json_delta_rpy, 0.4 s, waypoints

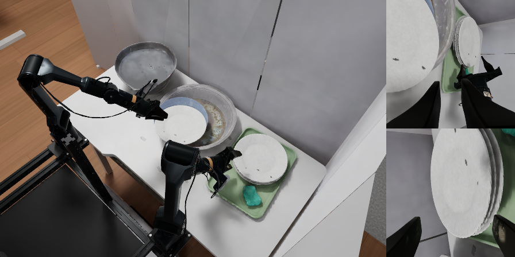R 365 -304 104, 81 -36 -46, -44 14 -89, 76. L 276 -8 229, 51 -62 -59, 20 -59 79, 21. Camera -173 -561 1198, 42 37 -83, 66 -75 0

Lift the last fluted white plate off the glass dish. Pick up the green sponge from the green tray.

{"right": {"position": {"x": -10.7, "y": 6.4, "z": 6.4}, "rotation": {"roll": -11.7, "pitch": 16.1, "yaw": 19.2}, "grip": 0.78}, "left": {"position": {"x": -19.2, "y": -11.5, "z": -41.1}, "rotation": {"roll": -11.6, "pitch": 4.2, "yaw": 14.7}, "grip": 0.20}}
